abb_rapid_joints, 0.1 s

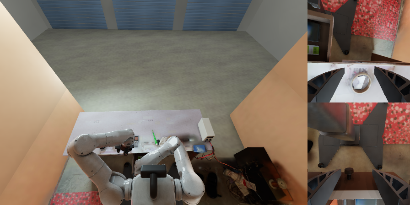R joints -19 -94 -31 -104 -11 23 65, 127 97 -25, -9 0 -100, -3 100 0, 57. L joints -48 -54 64 -125 -9 -17 -65, 278 257 159, -12 30 -95, -17 93 32, 64. Camera -43 8 1246, 62 -1 -78, 0 -100 1
T_ROB_R: MoveAbsJ [-18.9,-94.5,-30.5,-103.9,-10.7,22.6,64.5], vmax, fine, tool0;
T_ROB_R: g_MoveTo 57.3;
T_ROB_L: MoveAbsJ [-48.2,-53.6,63.7,-124.5,-9.3,-17.1,-64.9], vmax, fine, tool0;
T_ROB_L: g_MoveTo 64.4;

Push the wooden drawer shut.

T_ROB_R: MoveAbsJ [-18.6,-94.0,-30.3,-102.3,-10.8,20.4,64.3], vmax, fine, tool0;
T_ROB_R: g_MoveTo 57.6;
T_ROB_L: g_MoveTo 64.3;
